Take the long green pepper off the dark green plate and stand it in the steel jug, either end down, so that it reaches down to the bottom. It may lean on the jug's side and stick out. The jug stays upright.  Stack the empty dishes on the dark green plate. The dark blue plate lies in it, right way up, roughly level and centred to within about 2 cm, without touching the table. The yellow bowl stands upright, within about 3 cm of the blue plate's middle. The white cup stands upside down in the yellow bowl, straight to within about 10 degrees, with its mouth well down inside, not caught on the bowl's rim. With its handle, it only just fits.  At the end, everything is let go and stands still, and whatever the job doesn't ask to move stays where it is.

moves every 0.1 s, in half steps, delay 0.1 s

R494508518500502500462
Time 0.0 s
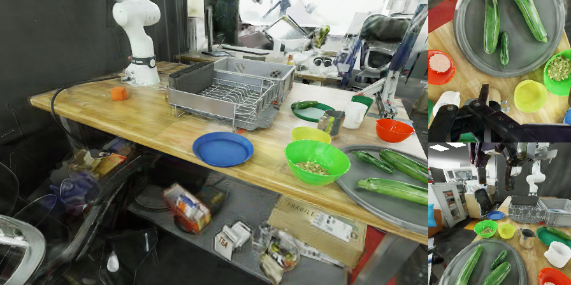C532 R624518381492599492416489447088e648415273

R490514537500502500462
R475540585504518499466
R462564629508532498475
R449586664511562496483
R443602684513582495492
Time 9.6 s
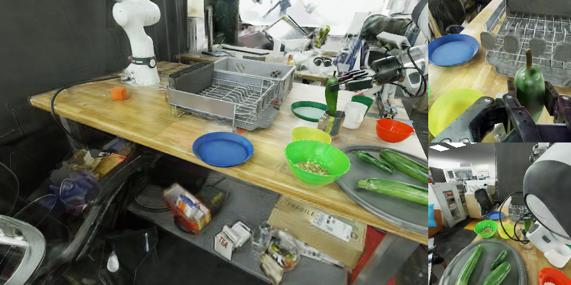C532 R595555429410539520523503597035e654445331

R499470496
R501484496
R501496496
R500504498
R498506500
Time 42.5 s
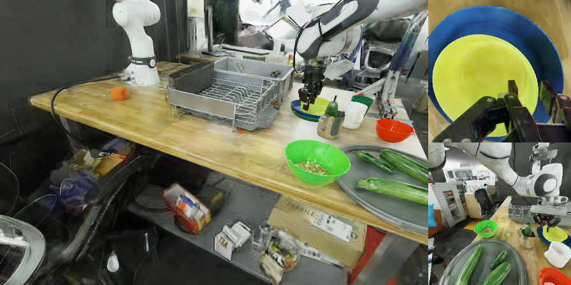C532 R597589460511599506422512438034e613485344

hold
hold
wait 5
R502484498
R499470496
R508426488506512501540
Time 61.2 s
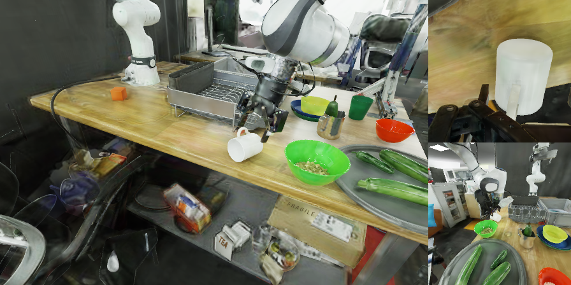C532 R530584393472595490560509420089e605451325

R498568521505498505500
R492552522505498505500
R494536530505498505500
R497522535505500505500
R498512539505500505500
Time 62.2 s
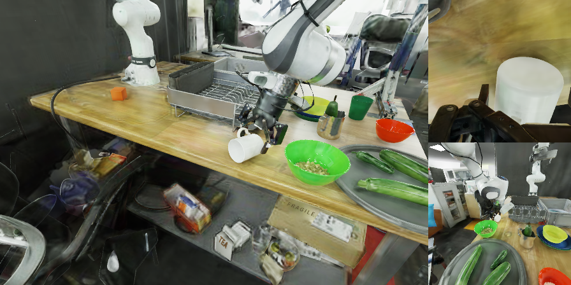C532 R530593394469594490560511421089e606456330

R498508511502500500460
R497502503502500500460
R498498498502500500460
R499496496500500500460
R499496496500500500460
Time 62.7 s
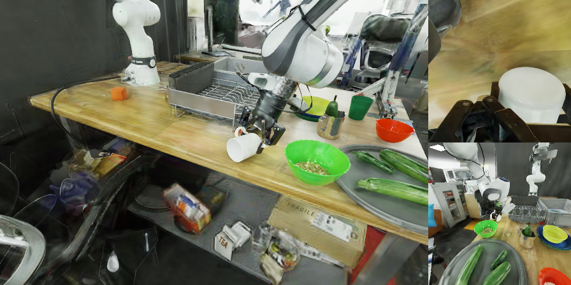C532 R530595397468594491560513421069e606458331

R501496496500500498460
R501498496
R502498498
R503498497
R506498499
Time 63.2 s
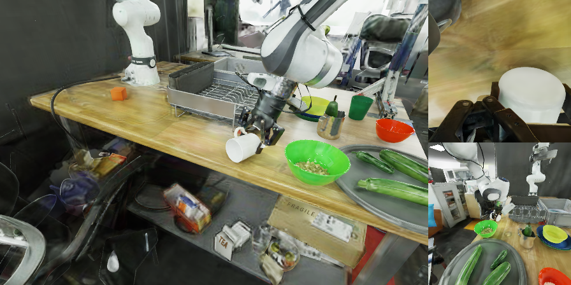C532 R530595396468594491560513421069e606458331

R506498501
R506498501
R504496499
R503496497
R503496497
R503496497
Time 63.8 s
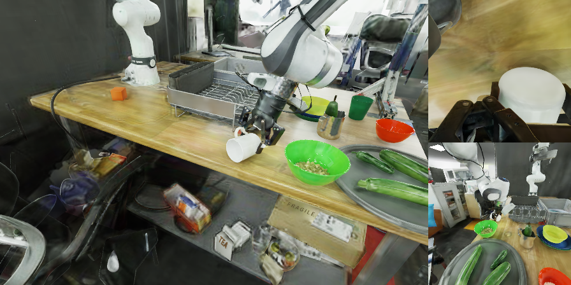C532 R530595397468594491560513421069e606458331

R502496498
R502498498
R503498495
R503500495
R503500495
R503488495
R503474495
R506430499
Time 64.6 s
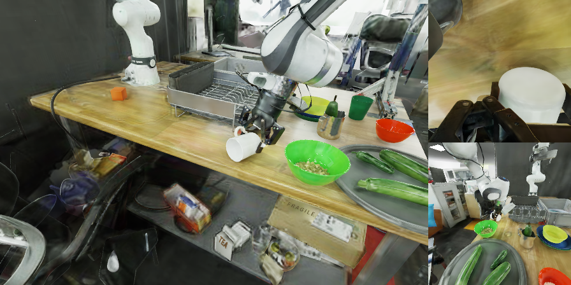C532 R530594397468594491560512421069e606457330

R508392500
R523352511
R539330520
R566334541503498497490
R590350558505498495490
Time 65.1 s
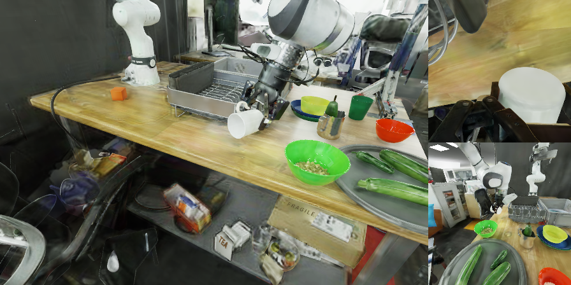C532 R531573400468594491560513421069e610447325

R615392580516498480490
R629428595526498468490
R624462600537496455490
R613482598544496448490
R603494599547494445490
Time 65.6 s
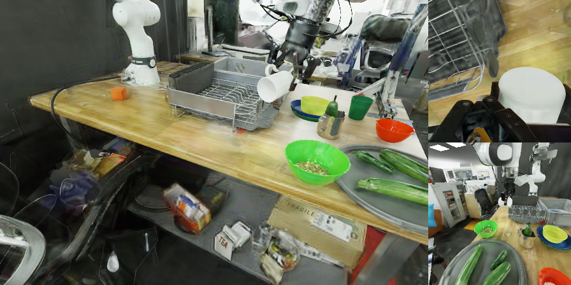C532 R554552417485599505563513423069e616437319

R594498603552494446490
R593504607552494446490
R593510611553494444490
R594516615551492444490
R591520618551492442490
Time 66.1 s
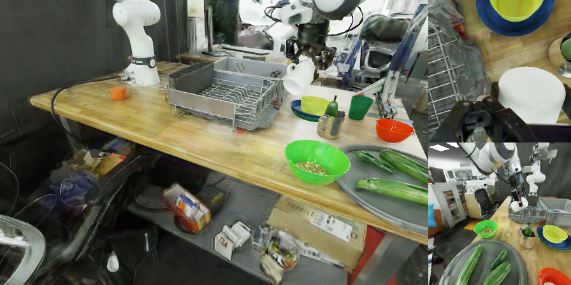C532 R577549435523591534568510428069e609438316

R587522620551490442490
R582520625551490440490
R580520632550490438490
R577522637550490438490
R569542641545488443490
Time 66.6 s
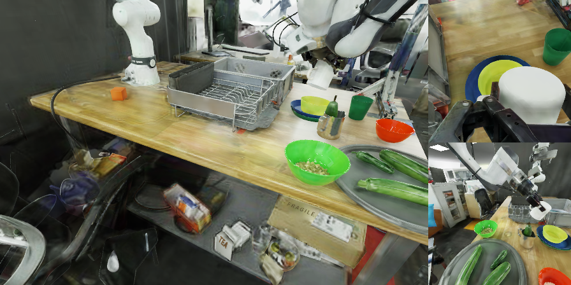C532 R601548452554562557571504430069e598449318

R564562644540488448490
R533586614527486464490
R504604585517486476490
R479598556508486488490
R470580539503486493490
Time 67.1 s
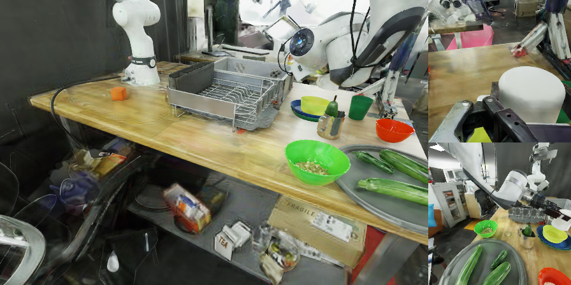C532 R616555468566535567571499430068e589471325

R470556531501488496490
R475540526500490498490
R480532523498492500490
R483532518498492500490
R485534516496492501490
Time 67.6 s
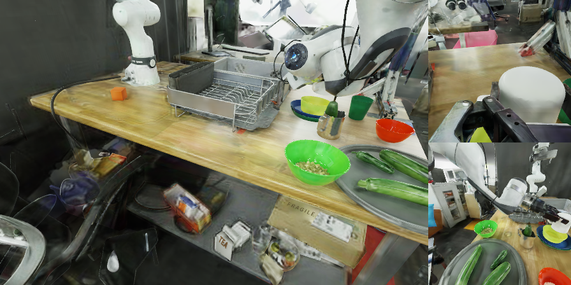C532 R614559471565532569573499431068e588478327

R485538514496492501490
R484536512496492501490
R488530509496494501490
R493518506
R495506503
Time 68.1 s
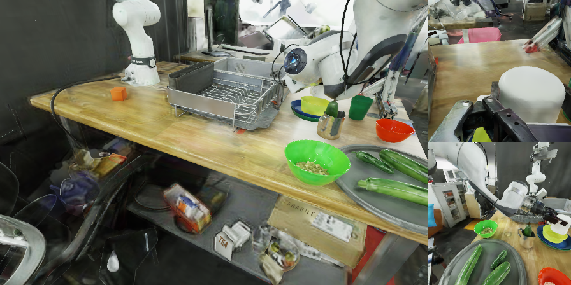C532 R613563472564532570574498433068e589480328

hold
R500494498
R499496496
R501498496
R501498496
R501498496
R503498495
R503498495
R503498495
R503498495
R503498495
R503500495
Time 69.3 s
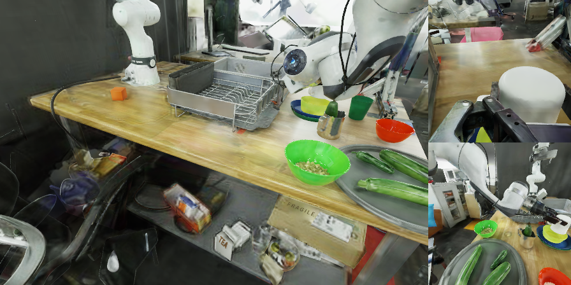C532 R612564473563533571575499434068e589481328

R503500495
R501502496
hold
hold
hold
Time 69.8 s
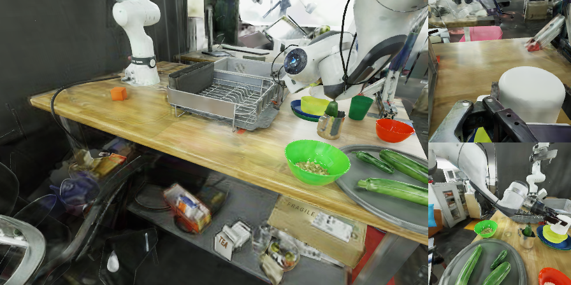C532 R612564473563533570575498434068e589481328

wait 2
R502504500
R504508499
R504522499
R502536500
R500548502
R501556506
R500558510
R499556515506500499490
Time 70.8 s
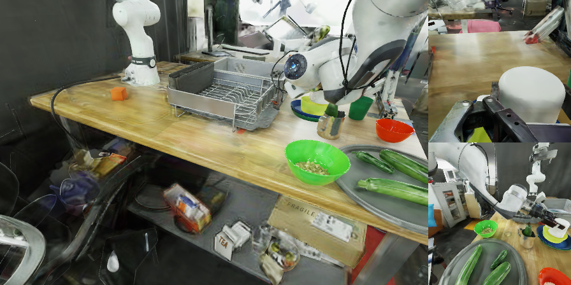C532 R613569470563535569575496434068e589482329

R496548519508498498490
R496542521508500500490
R496532521508500500490
R496526521508500500490
R494518520508500500490
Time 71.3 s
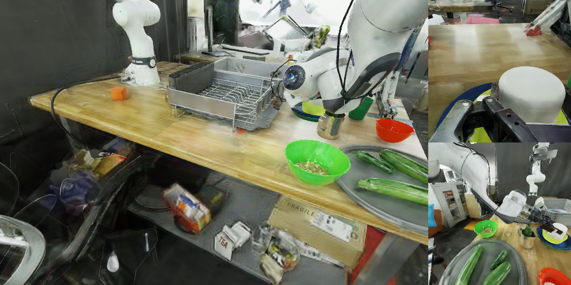C532 R613576470563535569575495434068e589487330

R494514520508500500490
R494512518508500500490
R494512518508502500490
R493510516508502500490
R495510515508502500490
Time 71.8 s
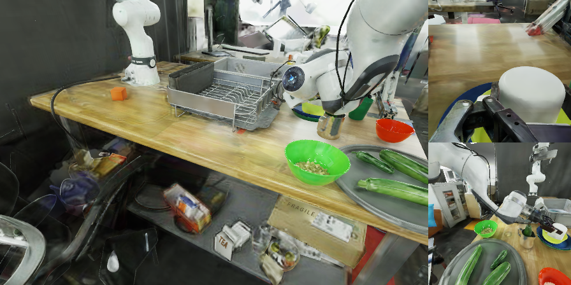C532 R613577471563535570575495434068e590488330

R497510515508502500490
R497512515508502500490
R497512515508502500490
R499510513506502499490
R498506511
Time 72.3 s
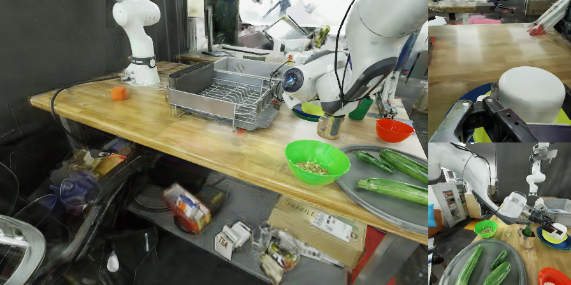C532 R612577472563534570575497434068e590489331

R497506505
R498506502
R500506498
R499506496
R499504496
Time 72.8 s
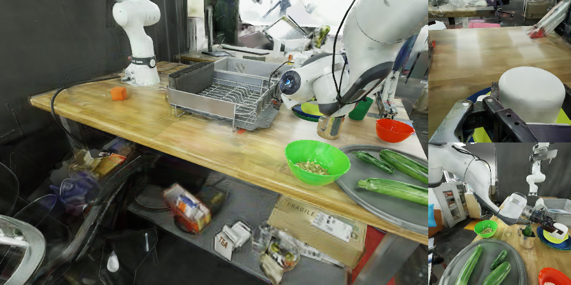C532 R612577473563532570575498434068e590491331

R499504496
R499504496
R499504496
R499504496
R499504496
R499504496
R499504496498498500520
R499502496498498500520
R499502496498498500520
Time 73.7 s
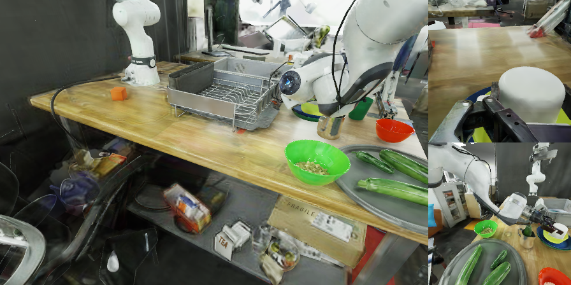C532 R612578473563532570575498434072e590492331

R502496498500500500513
R497474497502502500505
R492454493
R481422478
R471394461
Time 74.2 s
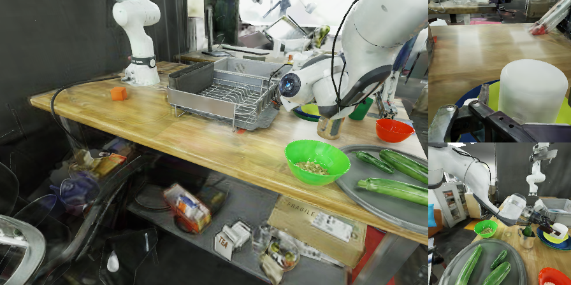C532 R611579473563532571576497435089e589491330

R469378449
R469374443
R482396447
R496420454496504499500
R509450465495504497500
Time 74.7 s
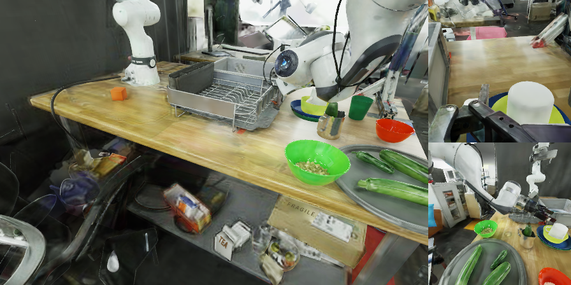C532 R603562468562532572576500435089e584479323

R515468476497504497500
R515476484497502495500
R512478489499502494500
R507476492
R505476495
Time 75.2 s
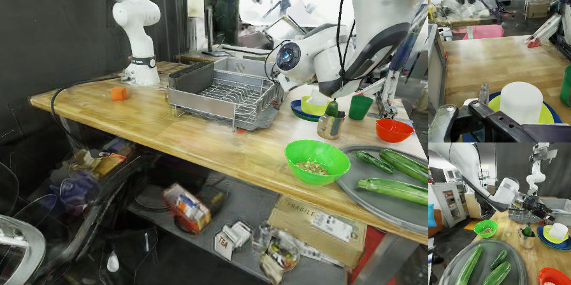C532 R604559465562534571575499434089e584475321

R505478495
R503484493
R501494494
R499500496
R500504498
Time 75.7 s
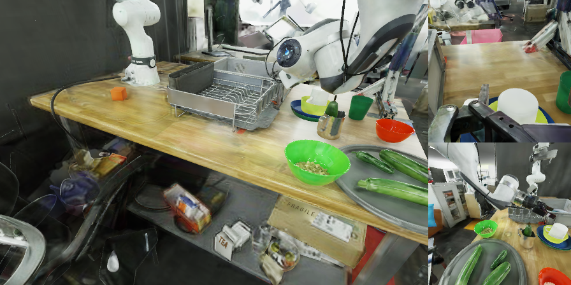C532 R604556464563532570575498434089e584472321

R502504502
R503504503
R501502504
R501502506
R501502506
R501502506
R499502504
R499502504
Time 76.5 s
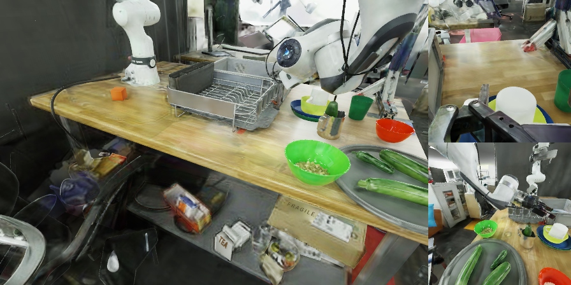C532 R604556463564533570575498433089e584472321

R497500505
R497500505
R497500505
R497502505
R497502505
R497502505
R499502504
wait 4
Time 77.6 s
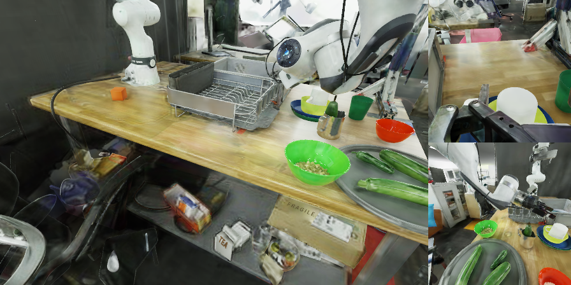C532 R604556464563533570575498434089e585472321

hold
hold
hold
hold
hold
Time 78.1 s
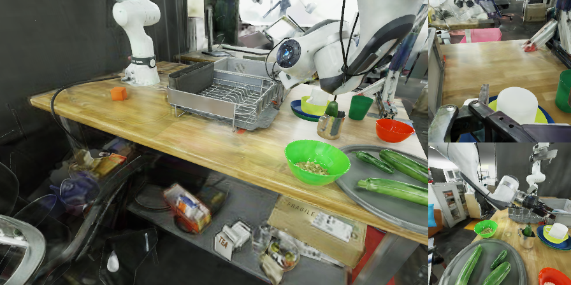C532 R604556464563533570575498434089e585472321

done
